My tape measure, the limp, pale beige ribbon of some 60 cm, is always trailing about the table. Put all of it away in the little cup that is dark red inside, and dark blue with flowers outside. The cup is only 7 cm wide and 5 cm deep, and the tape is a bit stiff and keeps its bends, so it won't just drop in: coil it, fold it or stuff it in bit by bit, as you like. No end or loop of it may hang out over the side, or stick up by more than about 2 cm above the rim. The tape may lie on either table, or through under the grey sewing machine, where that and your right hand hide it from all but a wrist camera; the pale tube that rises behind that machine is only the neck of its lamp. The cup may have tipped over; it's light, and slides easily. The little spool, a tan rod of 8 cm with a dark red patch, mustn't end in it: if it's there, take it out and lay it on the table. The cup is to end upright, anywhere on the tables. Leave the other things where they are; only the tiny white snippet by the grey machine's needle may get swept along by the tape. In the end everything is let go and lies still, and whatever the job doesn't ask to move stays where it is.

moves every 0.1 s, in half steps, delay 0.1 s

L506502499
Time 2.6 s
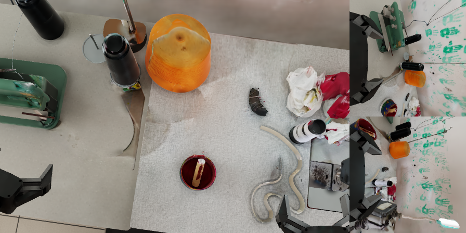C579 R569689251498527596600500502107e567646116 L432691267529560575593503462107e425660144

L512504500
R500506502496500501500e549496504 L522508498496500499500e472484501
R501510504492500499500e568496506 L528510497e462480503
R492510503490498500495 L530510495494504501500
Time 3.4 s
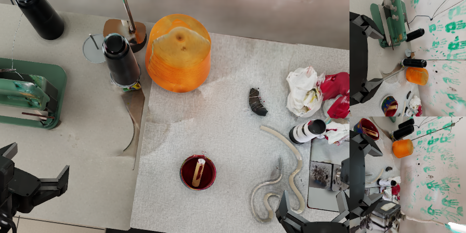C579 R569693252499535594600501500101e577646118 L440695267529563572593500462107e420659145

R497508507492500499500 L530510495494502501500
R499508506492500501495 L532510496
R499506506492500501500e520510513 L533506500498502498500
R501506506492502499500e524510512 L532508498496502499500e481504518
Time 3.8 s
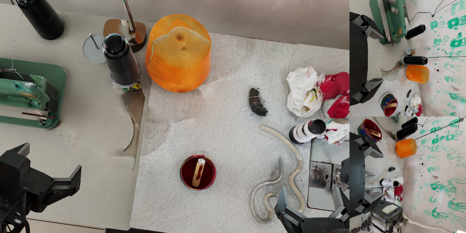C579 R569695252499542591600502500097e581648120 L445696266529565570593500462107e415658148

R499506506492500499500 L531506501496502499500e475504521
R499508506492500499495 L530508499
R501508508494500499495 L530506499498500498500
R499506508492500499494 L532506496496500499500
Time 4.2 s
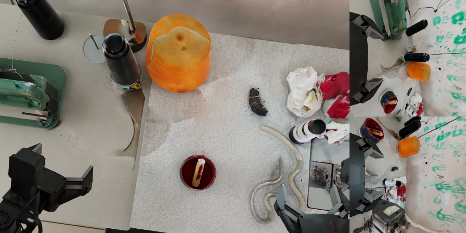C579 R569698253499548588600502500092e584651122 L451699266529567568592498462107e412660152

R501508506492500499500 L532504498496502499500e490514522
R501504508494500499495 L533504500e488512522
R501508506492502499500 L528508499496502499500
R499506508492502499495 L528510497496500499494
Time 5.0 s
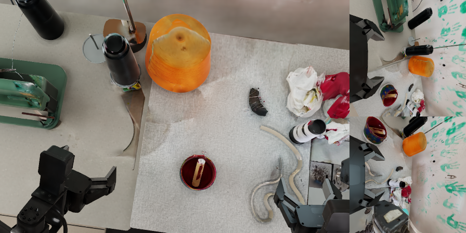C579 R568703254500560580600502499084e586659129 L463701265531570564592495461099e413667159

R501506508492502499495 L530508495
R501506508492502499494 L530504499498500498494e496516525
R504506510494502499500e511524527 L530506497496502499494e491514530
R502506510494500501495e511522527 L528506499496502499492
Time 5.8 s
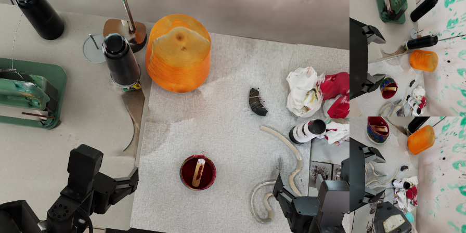C579 R568707256501570572600502497074e586668138 L473704263531574560592492462088e416674167

R504508510492502499500e508522533 L530506495496502499495
R506510509492500499500 L530502499498500498492e502512526
R504508510492500499500 L530506495496500499495e493508528
R503508508492502499495 L530508495496502499493
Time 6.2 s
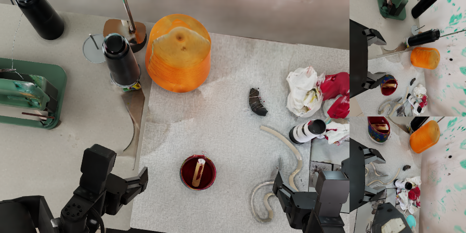C579 R568709256501575567600502497070e586673144 L479705262531576557592491462080e418677171

R502508510492502501495e512514532 L528506497496502499495
R501508508492502501494e522510531 L530506495496502499492
R507510507491502497500 L530504497496500499495e495508529
R503510508492500499495 L531504493496500499493e485504533
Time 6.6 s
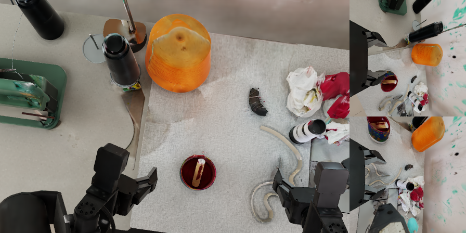C579 R568712257502579561600501496064e587677151 L485706261532577555592488462071e421680175

R502510510492502501500e513510530 L528508495496502501495
R504510510492502499495e524504530 L532506495496502499492
R503512506491500497500 L530506495496500499495e501508526
R501510506492500499500 L530506495496500499492e489504530
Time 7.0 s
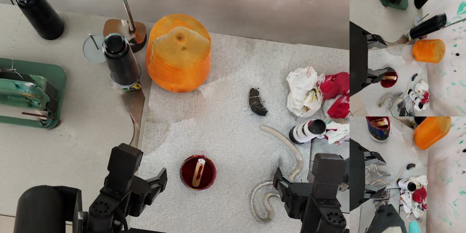C579 R568714258502583556600501495059e588679157 L491707260532579553592487463063e421682179

R499510506492502501500e521502529 L529508493496502501495
R501510508492502501495e537494528 L532504495496502499492
R503514506489500498495 L532504495496502499495e508510523
R501512506490500500494 L530506495496502499493e502506526
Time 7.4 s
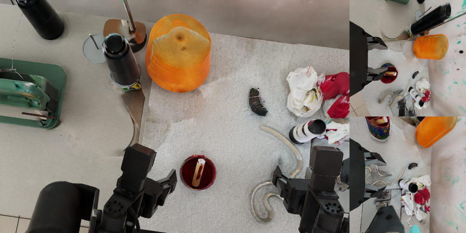C579 R568716258502586551600501494056e592679161 L495708259533580550592486462055e422683183

R499510508492500501500e541488527 L529506493496502499495
R501512506492500499495e553480525 L530506495496500499492
R504514501489498498500 L530504495496500499495
R498508502494500499500 L517504495e501504518
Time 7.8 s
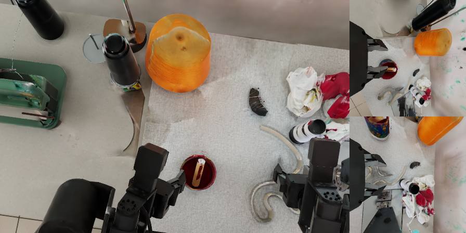C579 R568719259502590544600501494050e598677167 L502710258533581548591484463046e425685187

R501506506496502499500e529486517 L516502497498502500495e497502519
R499506504494500501500e538482518 L518504497496502501495
R504508501494498499500 L522504496
R503506504494500499495 L518504497498500500495
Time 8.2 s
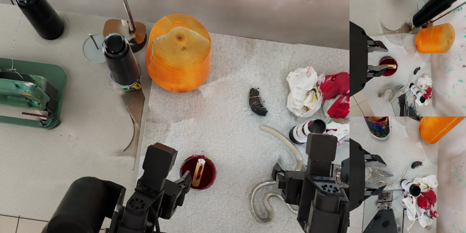C579 R568720260502591541600501493049e603676171 L505710257534582546591483462041e427686189

R501506504496502499495 L516504497498500500495
R501506506496500499500e523488516 L518502497e502502514
R500506502e529482515 L513502496e496502515
R505504503496500499500 L511502496498502500500
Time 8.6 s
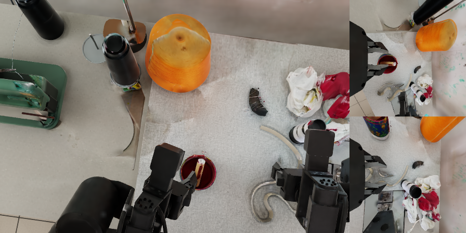C579 R568721260502593538600500493045e605675173 L508711256534583545591483463037e429687190

R500504500 L510504498
R503504504498500500500 L512502500
R502504502496500501500e522484512 L510502498498500500500
R500504502e527482518 L510502498
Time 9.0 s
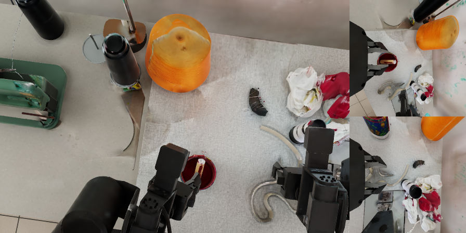C579 R568722260502593535600501492045e607673175 L509711256534583544591483463037e429687191

R502504502 L510502498
R500504502498500498495 L510502498498500500492e496500513
R502504502496500499495 L510502498498500500492e495500515
R501504504e522484519 L510502498500502500494
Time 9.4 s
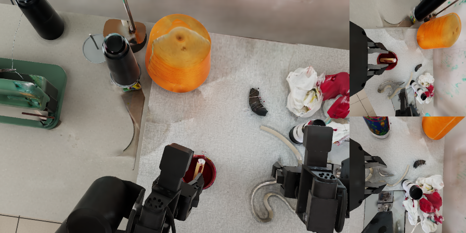C579 R568723261502594534600501492043e610671177 L511711256534584543591482463032e430687192

R501504504496500501500e525480518 L510502498
R502504502 L510504498498500500500
R502504502498500498500 L510502498
L506500499
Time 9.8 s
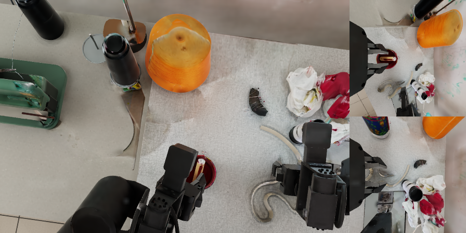C579 R568723261502595531600501492041e613669180 L513712255534584542591482463029e431688194

Re510492508 Le493498509
Re509492507 Le491498508
hold
hold
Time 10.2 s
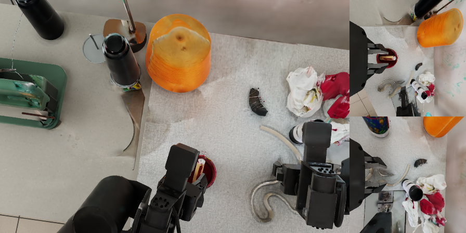C579 R568724261502595531600500492041e614668180 L514712255534584542591482463029e431688194

hold
R498504502 L502504502
R501510504500498500500 L503506504
R503518504500496500495 L503512506
R503524504500494500495e510490510 L506514509
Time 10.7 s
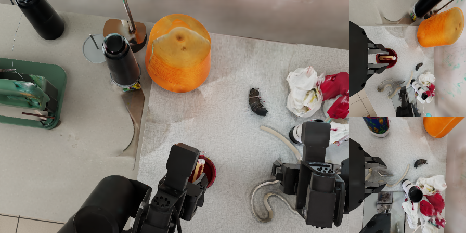C579 R568725261502595531600500494040e614668181 L514713255534584542591482463029e431688195

R503526504498494500494e510490512 L506516509
R507524505498494498500 L506516509
R505524505500494498495 L506516509
R503526506 L506516509e492498514
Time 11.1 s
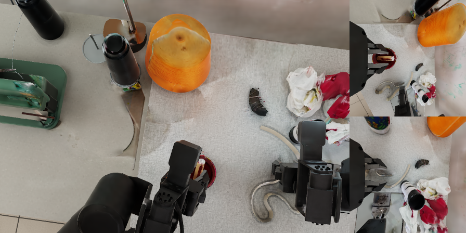C579 R568730262500595531600500498034e615667182 L515716257534584542591482463029e431688195

R501526504500496500500 L506516509e492498514
R500500500500500500500 L500500500
R500500500500500500500 L500500500
R508500497
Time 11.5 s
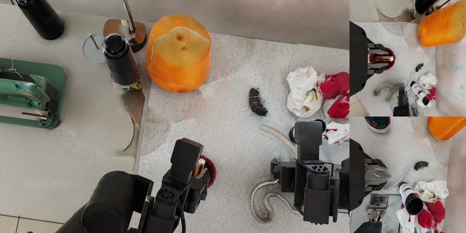C579 R568730264499594533600500501032e614668182 L516718258534584542591482463029e430688197

R504496497
R502496500
hold
hold
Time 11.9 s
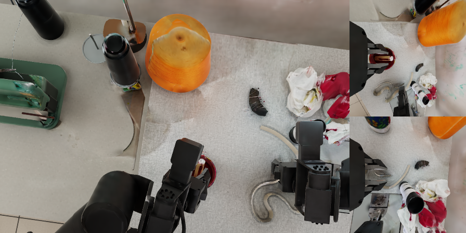C579 R568730263499595532600500500032e614668182 L516718258534584542591482463029e430688197

R504498499505502495476 L500500500500500500480
R504496501512504490476 L500500500500500500480
R499498496518506485492 L502504502500500500489
R495498495521508482506 L503508504
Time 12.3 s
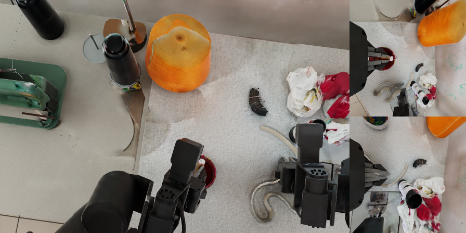C579 R570729265508591540600492497009e613668179 L516719258534584542591482463009e430688197

R490508492518506487512 L503508504500500500506
R493516493514504489508 L503508504500500500505
R495524495507502495505 L505510505500500500508
R493528495 L505510505500500500506
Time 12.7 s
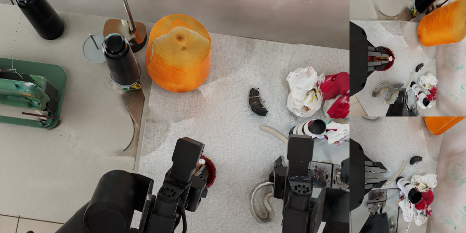C579 R569730265517585550598484492020e611670175 L516720259534584542591482463015e430688197

R502528500 L505508503500500498508
R502528500 L505508503500500498505
R500528502 L503510504500500500508
R500528502 L505510503500500500506
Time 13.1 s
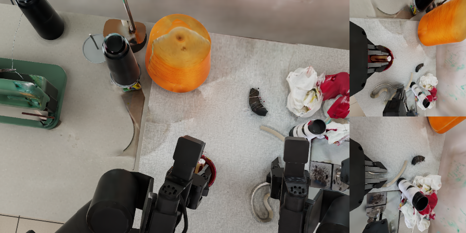C579 R569735265517585550598484492021e610671174 L517722260535584542591481463024e430688198

R500516500500500500479 L502506502500500500484e494498511
R500506500500500500479 L502502500498500500481e494498511
R498502500500500500488 L500500500500500500487
L500500502500500500494
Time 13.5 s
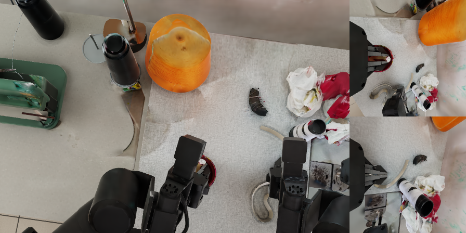C579 R570738265517585550598484492003e609671174 L518723261535584542591481463015e430688199

L500500500500500500495
L500500498500500500495
R500496498 L500494498
R500490498 L500488498
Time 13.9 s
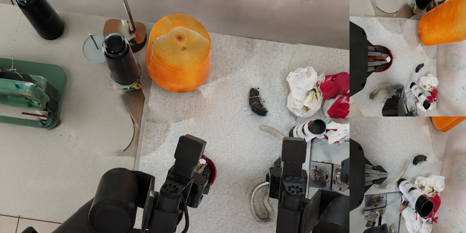C579 R569738265517585550598484492003e609671174 L517723261534584542591481463014e430688200

R500480500 L500478498
R502474500 L500472500
R502472502 L502470502
R502472502 L502470502
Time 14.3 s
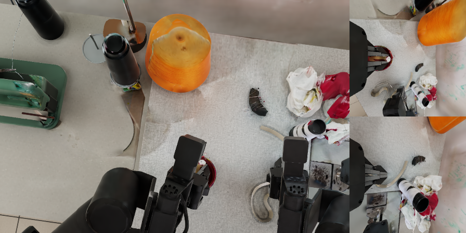C579 R569734265517585549599485492003e610671174 L517719260534584541591481463014e430688200

R502472502 L502470500
R502472502 L500468500
R500472500 L500468502
R500470500 L502470502
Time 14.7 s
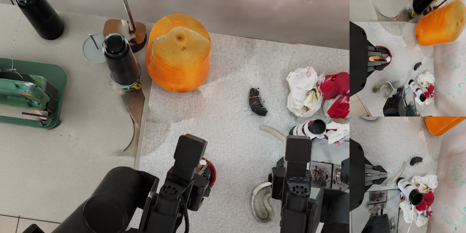C579 R569729264517585549598485492003e611670175 L517713259534584541591481463014e432688201

R500470500 L502470502e498498523
R502472502e498502498 L502470502e493496528
R502482502e495504497 L500480502
R500492500 L502492500
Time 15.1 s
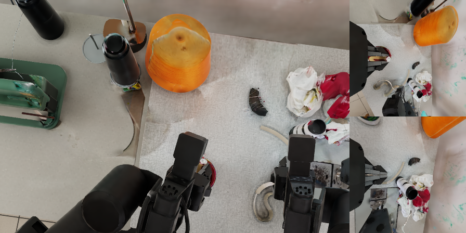C579 R569724264518585550598484492003e611670175 L517708260534584542591481463014e432688204

hold
hold
hold
L494500499496504503490
L487502496491506508490
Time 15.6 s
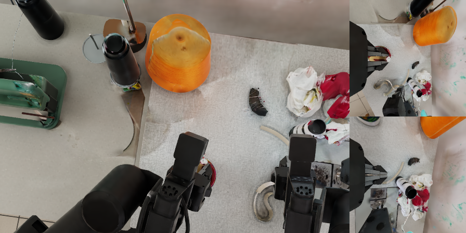C579 R569724264517585550598484492003e611670175 L517708259535585540590481462014e429687208

L478506500488510512490
L473508499486512513490e416442626
L466510504489514518490
L471510497489516516490
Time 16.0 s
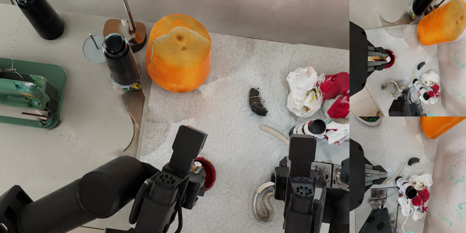C579 R569724264517585550598484492003e611670175 L512710257530591528589484457014e421680223

L471508499487514517490
L471508499486512515490e475446569
L470510503488514514490
L471512499486514515490
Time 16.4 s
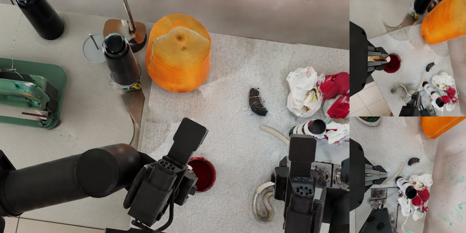C579 R569724264517585550598484492003e611670175 L508711256524596517586487450014e415671236

L473516499486512515490
L476518500488512514490
L478520500488510512490e495462539
L478520500490510512490e496462537
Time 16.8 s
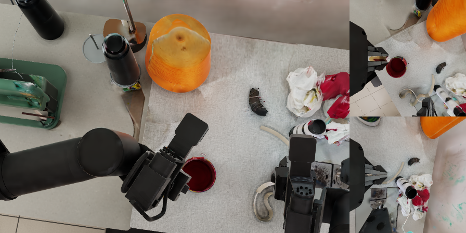C579 R569724264517585550598484492003e611670175 L503715254515599503582489443014e415665243

L478522502492508512490
L484526499492508510490
L487526498491508508490e504476526
L489526498491506506490e505470530
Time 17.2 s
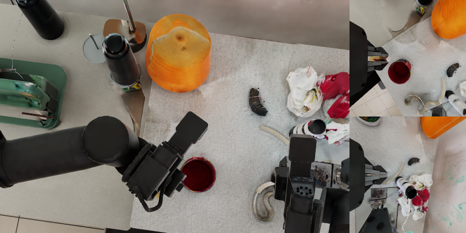C579 R569724264517585550598484492003e611670175 L499720253509600496579490439014e415661248

L486526502495506507490
L488528500495504507490
L492528499495504505490
L492528499495504505490e510478525
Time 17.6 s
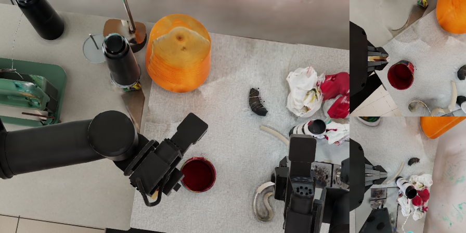C579 R569724264517585550598484492003e611670175 L497724253505600492577491437014e416658251

L494528499493506505490e513474528
L490526504495506507490
L490528502495504507490
L491528497495504505490
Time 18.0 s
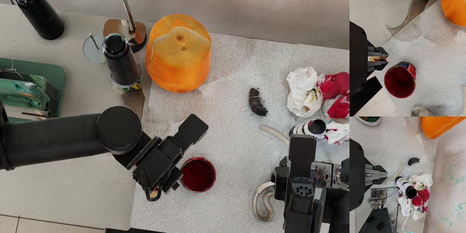C579 R569724264517585550598484492003e611670175 L496730253501599488575491435014e419655254

L494528499497504505490e515492514
L494528499497504505490e515492514
L494528503
L498530502
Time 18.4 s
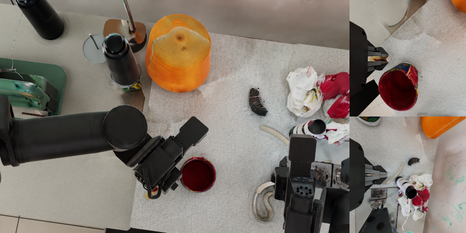C579 R569724264517585550598484492003e611670175 L494735253498599485574492433014e421655256

L500518498498500500523
L499508496498500500523
L499502496498500500518
L499502496498500500505
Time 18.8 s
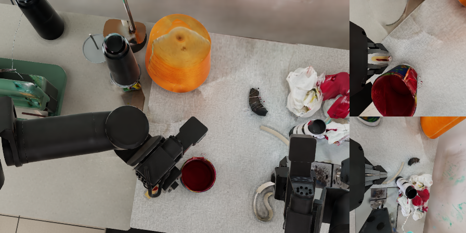C579 R569724264517585550598484492003e611670175 L494738253498599485574492433033e422656256

hold
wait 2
L502472500503500491508
L502442500505500483508
L503408506511498472518
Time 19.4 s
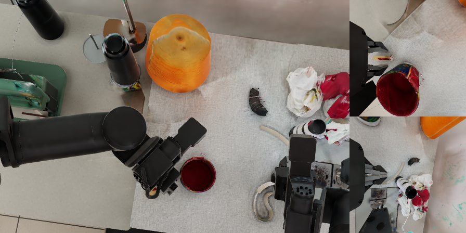C579 R569724264517585550598484492003e611670175 L494734252503599485573488433043e417654254

L504388510514498465514
L498390514516498463520
L497398519516496463514
L494410521514496463519
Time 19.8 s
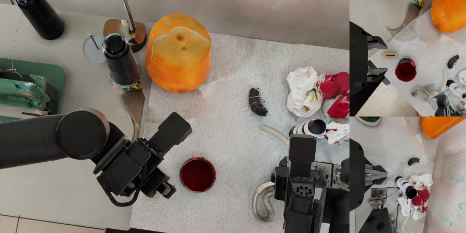C579 R569724264517585550598484492003e611670175 L494715253525597493570477433062e404646249

L492418522514496463512
L488422524516496465517
L488422522516496465512
L490422522514496465515
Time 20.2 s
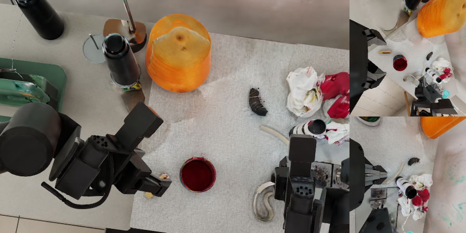C579 R569724264517585550598484492003e611670175 L493698257551586503564465432083e389636237

L490424522514496465510e451446427
L492426524514498465511
L494430521514498465507
L498430523514496465508
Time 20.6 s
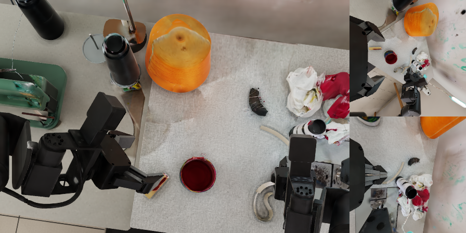C579 R569724264517585550598484492003e611670175 L492683262572569511554455429098e380625224

L499432518512496465505
L503434518512496465505
L505436517512496465500
L507436517512498465500
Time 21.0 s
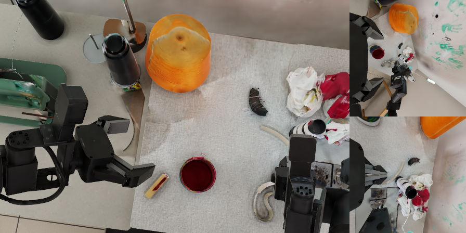C579 R569724264517585550598484492003e611670175 L493668267587546519543449425105e376615214

L507438519512498465500
L508438521512496465500
L508438523512496465500
L508436523512498463500
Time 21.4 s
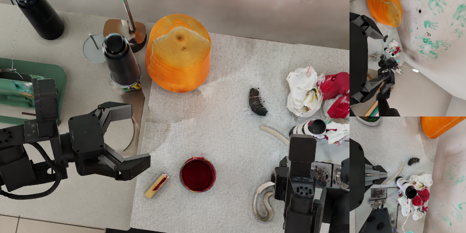C579 R569724264517585550598484492003e611670175 L495654271595520523530447421106e376614212

L510436523512498463500
L504466513460496468500
L502492502410498471500
L502494498400500473500
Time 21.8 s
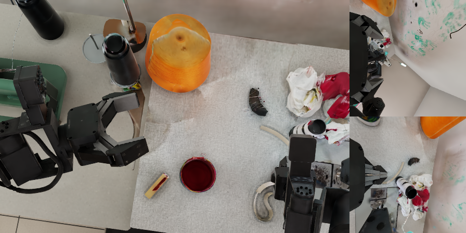C579 R569724264517585550598484492003e611670175 L496645274597500526518427434106e376617214

L502490498400502473500
L498494502400500475500
L499494504400500475500
L500496502443500486500
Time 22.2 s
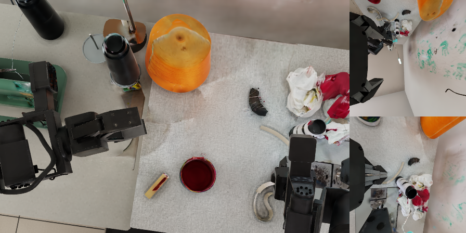C579 R569724264517585550598484492003e611670175 L497644274597500525496401515106e376617215

L501498504489500496500
hold
hold
hold
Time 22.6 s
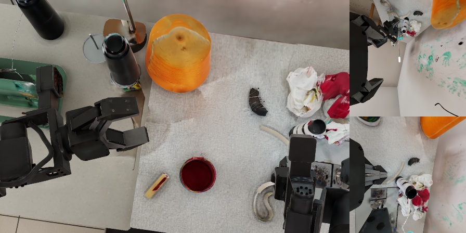C579 R569724264517585550598484492003e611670175 L497644274597500525495402520106e377617215

hold
R496476501503494506498
R492450499508488511498
R494416499512480512498
